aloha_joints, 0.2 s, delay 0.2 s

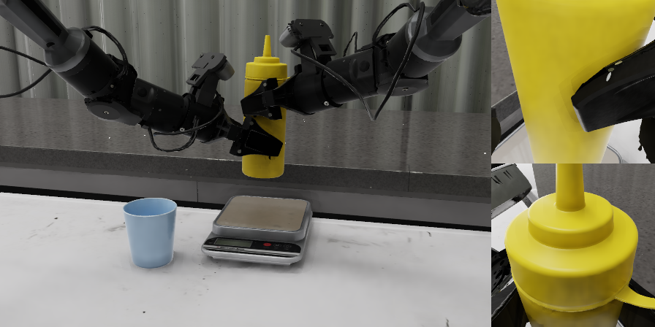R joints 20 121 -91 -87 -40 74, 486 40 214, 44 85 -29, 88 -47 -2, 62. L joints -14 111 -69 78 -35 -64, 474 50 162, 58 -71 -40, -77 -64 2, 100. Camera -270 -129 336, 93 24 -27, 25 -97 0
[-0.243, 1.943, -1.204, 1.354, -0.617, -1.119, 1.00, 0.356, 2.113, -1.587, -1.518, -0.692, 1.285, 0.62]

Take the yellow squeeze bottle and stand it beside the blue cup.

[-0.262, 1.973, -1.248, 1.343, -0.594, -1.109, 0.60, 0.356, 2.113, -1.587, -1.518, -0.692, 1.285, 0.52]
